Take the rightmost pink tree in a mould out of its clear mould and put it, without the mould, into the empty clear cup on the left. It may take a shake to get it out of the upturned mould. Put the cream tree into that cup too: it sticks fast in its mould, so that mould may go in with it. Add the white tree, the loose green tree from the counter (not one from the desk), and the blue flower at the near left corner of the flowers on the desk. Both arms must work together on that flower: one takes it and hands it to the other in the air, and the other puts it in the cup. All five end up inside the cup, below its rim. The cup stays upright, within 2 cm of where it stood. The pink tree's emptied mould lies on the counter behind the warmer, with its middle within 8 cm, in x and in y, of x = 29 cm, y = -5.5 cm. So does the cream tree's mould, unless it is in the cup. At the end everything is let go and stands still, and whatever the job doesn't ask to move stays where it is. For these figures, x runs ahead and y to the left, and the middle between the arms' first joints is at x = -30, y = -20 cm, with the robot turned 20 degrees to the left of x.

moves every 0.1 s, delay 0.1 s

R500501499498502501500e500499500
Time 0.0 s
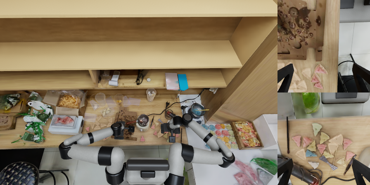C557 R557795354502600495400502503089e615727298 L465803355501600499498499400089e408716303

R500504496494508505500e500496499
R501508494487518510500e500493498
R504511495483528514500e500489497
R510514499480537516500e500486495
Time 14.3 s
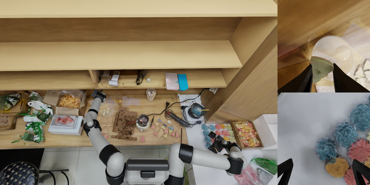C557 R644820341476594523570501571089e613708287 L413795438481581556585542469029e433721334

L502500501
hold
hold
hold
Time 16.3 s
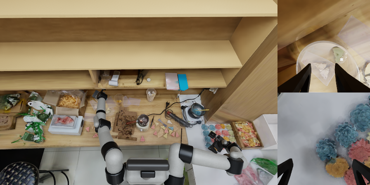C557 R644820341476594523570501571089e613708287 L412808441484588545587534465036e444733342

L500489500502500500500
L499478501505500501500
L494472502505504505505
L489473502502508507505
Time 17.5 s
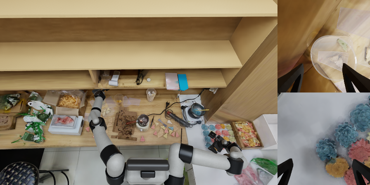C557 R644820341476594523570501571089e613708287 L413797439485588545559544432059e440721338

hold
hold
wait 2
L506499503500503501500e502500501
L524499510500509503500e507500503
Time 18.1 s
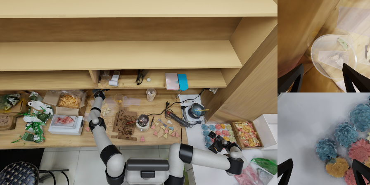C557 R644820341476594523570501571089e613708287 L413797439485588544557545431059e440721337

L551497518501519507500e513500505
L587496525501530509500e521499508
L615495526501539511500e528499510
L633494519502545514500e533498510
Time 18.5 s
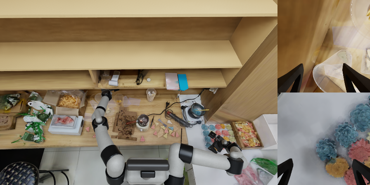C557 R644820341476594523570501571089e613708287 L435796446488586550528551418059e445720339

L647497505502550516500e536497508
L656500487503554518500e539497507
L658503467503556520500e541495505
L652506449504557521500e542495502
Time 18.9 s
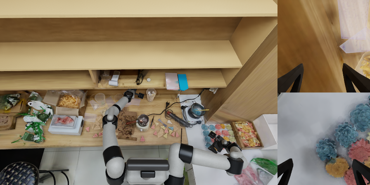C557 R644820341476594523570501571089e613708287 L492796445505583555455551427059e459719342

L638509434504556522500e542494500
L617514423504553522500e540494498
L595517419505550522500e537494495
L574518422506545521500e534495494
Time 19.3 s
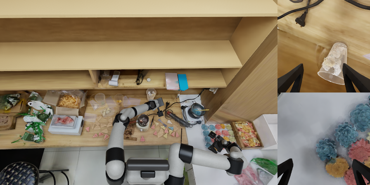C557 R644820341476594523570501571089e613708287 L545802418521584549405530488059e475717342

L554516431506538519500e529495494
L537514443506531516500e524496494
L523510459505523512500e517496495
L511506477503514507500e510498497
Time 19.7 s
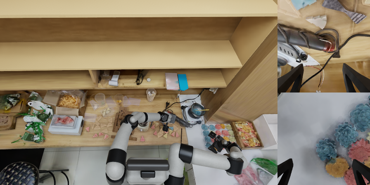C557 R644820341476594523570501571089e613708287 L565809391524587544408505539059e485716340

L503501493502505503500e504498498
hold
hold
hold
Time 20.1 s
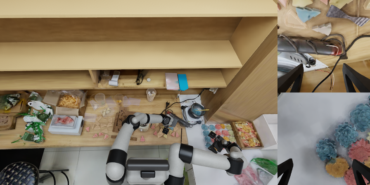C557 R644820341476594523570501571089e613708287 L567810387524587544412500547059e488716339

hold
L503501501e501503500
L509504504501501498500e502512502
L515510509502502497500e503524503
L517518511501502497500e504535503
L514526511e506541501
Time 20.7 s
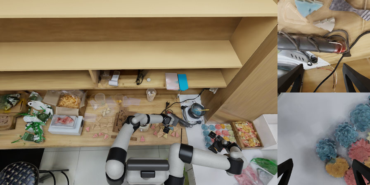C557 R644820341476594523570501571089e613708287 L570812390526585546413500549059e488721340

L507534508499498499500e507542498
L499540505498497501500e507540496
L494541500496497502500e507536494
L492536497496497503500e506528494
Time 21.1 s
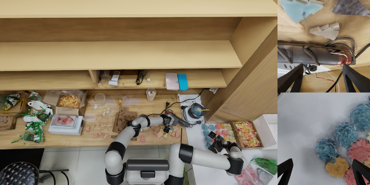C557 R644820341476594523570501571089e613708287 L572824395526584547412500548059e491736339

L494525494497498502500e504518495
L499511495e502508498
L500503499
hold
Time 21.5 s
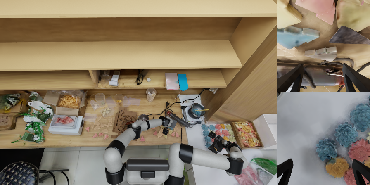C557 R644820341476594523570501571089e613708287 L570832394524586545411500546059e492743338

L499501501
L499502502
L499502502
hold
hold
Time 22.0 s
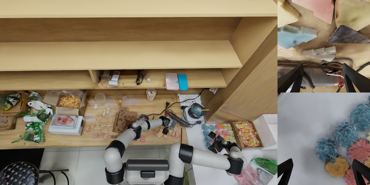C557 R644820341476594523570501571089e613708287 L570832394523586545411500546059e492743338

hold
hold
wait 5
L501503499
L503506498500502500500
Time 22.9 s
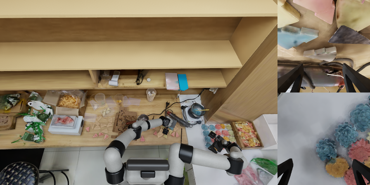C557 R644820341476594523570501571089e613708287 L570832394523586545411500546059e493743338

L503509498
L502509498
L502508498
L502506499
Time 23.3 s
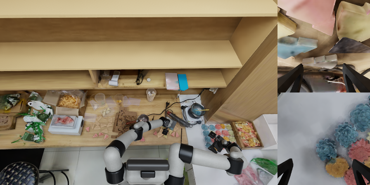C557 R644820341476594523570501571089e613708287 L570836394523586545412499547059e495744336

L503503499
L502501499
L502500499500500499495e496505501
L501500500500500500495
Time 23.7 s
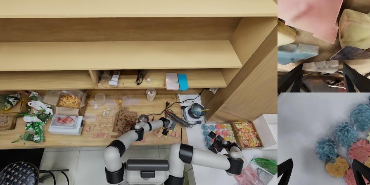C557 R644820341476594523570501571089e613708287 L571837394523586545412499547058e496745336

L500501498499500500492
L499501499500500500492
L499501500500500500492
L500500501500500500492
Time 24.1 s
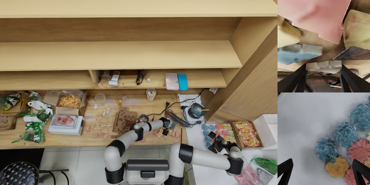C557 R644820341476594523570501571089e613708287 L571837393524587544412500547047e495746336

L500491501500500500492
L500482501500500500495
L500468501501500500495
L498459503501500501506
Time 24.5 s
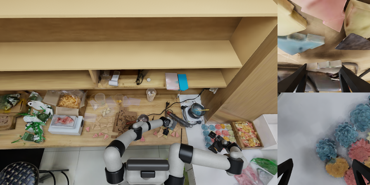C557 R644820341476594523570501571089e613708287 L572832393524587544412501547046e493744337

L497454503
L497451505
L498449504
L498449503
